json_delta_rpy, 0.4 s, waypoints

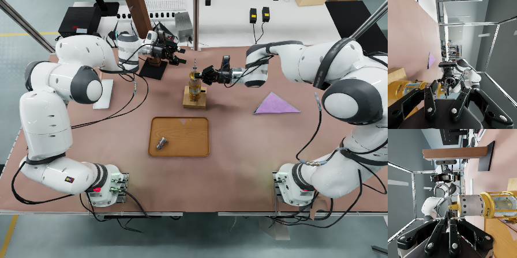R 489 8 279, 1 100 0, -1 0 -100, 5. L 601 73 299, -30 -95 0, 0 1 100, 68. Camera -53 17 935, 35 1 -94, -1 -100 -1

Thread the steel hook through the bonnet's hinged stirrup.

{"right": {"position": {"x": 3.3, "y": 0.0, "z": -2.7}, "rotation": {"roll": -0.6, "pitch": -0.1, "yaw": -0.3}, "grip": 0.00}, "left": {"position": {"x": -0.2, "y": 0.2, "z": -0.1}, "rotation": {"roll": 0.1, "pitch": 0.0, "yaw": 0.0}}}
